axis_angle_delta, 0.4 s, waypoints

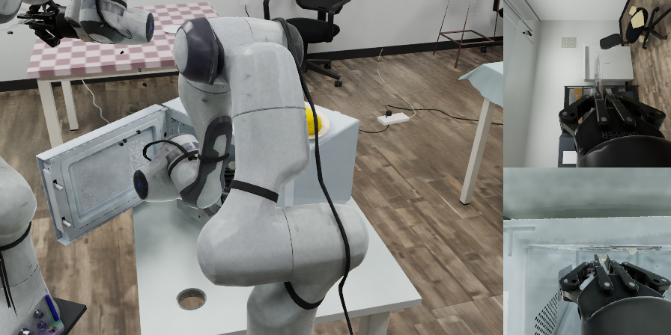R 567 -25 76, 82 -46 -34, 49 87 -1, 19. L 497 525 478, -2 100 -1, 0 -1 -100, 9. Camera -612 -411 852, 82 25 -52, 30 -95 0

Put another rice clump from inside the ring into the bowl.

right position: -11.6 7.5 9.3; rotation: 0.57 0.81 0.13 5.0; gripper: 0.0
left position: 0.0 0.0 0.0; gripper: 0.0
